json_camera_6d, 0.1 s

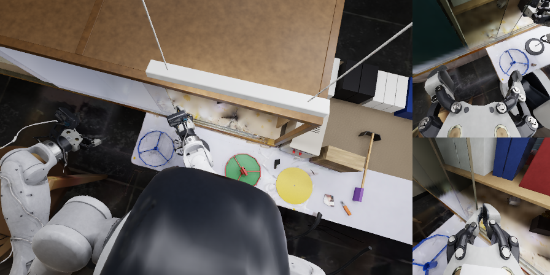R -118 -121 921, -37 -88 30, 93 -37 6, 0. L -414 -40 833, 48 -52 70, 79 61 -9, 120. Camera 1027, 0 -18 -98
{"right": {"position": [-0.118, -0.121, 0.921], "rotation": [-0.053, -0.303, -0.952, 0.928, -0.367, 0.065], "gripper": 0.000}, "left": {"position": [-0.414, -0.040, 0.833], "rotation": [0.378, -0.600, -0.706, 0.791, 0.605, -0.091], "gripper": 0.120}}

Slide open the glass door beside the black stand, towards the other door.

{"right": {"position": [-0.130, -0.120, 0.919], "rotation": [-0.057, -0.298, -0.953, 0.921, -0.385, 0.065], "gripper": 0.000}, "left": {"position": [-0.414, -0.040, 0.833], "rotation": [0.378, -0.600, -0.706, 0.791, 0.605, -0.091], "gripper": 0.120}}
